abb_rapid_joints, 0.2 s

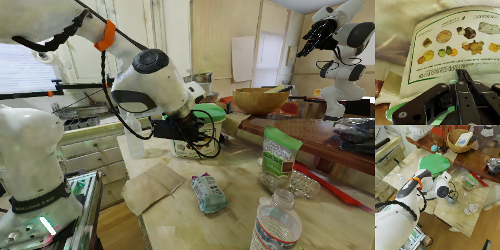R joints 54 -35 -69 -151 20 159 -81, 513 -31 173, 50 51 -70, -71 70 0, 0. Camera 283 -509 381, 38 86 -34, 91 -41 -4
MoveAbsJ [54.0,-35.5,-68.8,-151.2,20.5,159.4,-81.5], vmax, fine, tool0;
g_MoveTo 0.0;

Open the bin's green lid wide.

MoveAbsJ [47.3,-34.5,-60.9,-149.6,19.1,155.5,-76.4], vmax, fine, tool0;
g_MoveTo 0.1;
